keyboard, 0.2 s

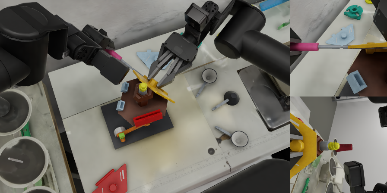R 29 599 266, -63 19 -75, -77 -3 64, 22. L -105 624 367, 26 88 41, -58 48 -66, 14. Camera 799, 0 94 35, 100 0 0

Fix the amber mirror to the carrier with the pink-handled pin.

R> x22 L> d3 s2 x14
